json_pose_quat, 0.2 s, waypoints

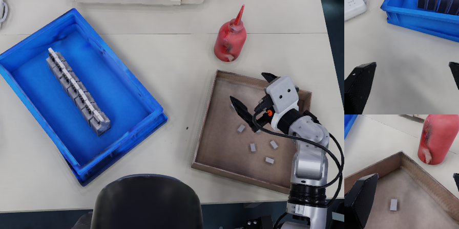R 346 -215 74, 76 54 -35, 60 -80 6, 82. L 244 341 101, 71 -39 -59, -53 -84 -8, 82. Camera -1 0 861, 34 -6 -94, -1 -100 6
{"right": {"position": [0.346, -0.215, 0.074], "rotation": [0.158, -0.775, -0.274, -0.548], "gripper": 0.082}, "left": {"position": [0.244, 0.341, 0.101], "rotation": [0.091, 0.851, -0.263, 0.445], "gripper": 0.082}}

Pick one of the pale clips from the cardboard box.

{"right": {"position": [0.341, -0.217, 0.075], "rotation": [0.153, -0.780, -0.281, -0.538], "gripper": 0.041}, "left": {"position": [0.245, 0.336, 0.103], "rotation": [0.093, 0.850, -0.266, 0.445], "gripper": 0.042}}
